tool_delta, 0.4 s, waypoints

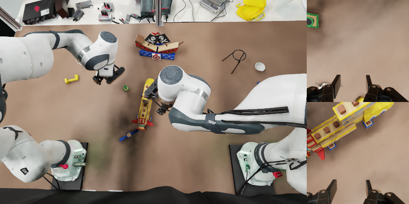R 44 754 220, 2 100 0, 65 -1 76, 56. L -343 807 411, -40 91 -11, -53 -33 -78, 50. Camera 946, -4 95 32, 100 4 0

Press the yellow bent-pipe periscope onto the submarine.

R550382536500501421501 L387512577480475430501
